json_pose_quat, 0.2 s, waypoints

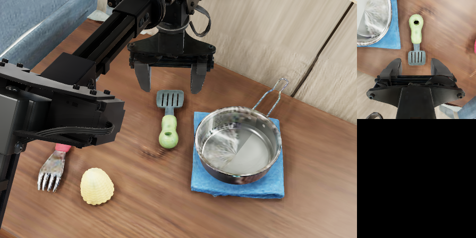R 451 73 42, -1 1 -100, -47 88 1, 49. Camera 35 -181 579, 54 31 -78, 50 -86 0
{"arm": {"position": [0.451, 0.073, 0.042], "rotation": [0.005, 0.243, -0.970, -0.006], "gripper": 0.049}}

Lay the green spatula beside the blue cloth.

{"arm": {"position": [0.452, 0.074, 0.034], "rotation": [0.001, 0.242, -0.970, -0.005]}}
